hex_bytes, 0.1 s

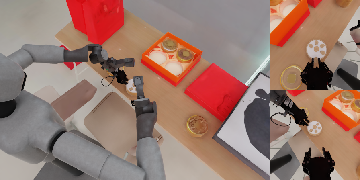R 18 984 520, -6 82 57, 99 0 11, 50. L -59 1031 682, 52 85 -7, -10 -2 -99, 19. Camera 1096, 0 86 51, 100 0 0

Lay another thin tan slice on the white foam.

80080080080080080048981C81C81E7E4805812CD6
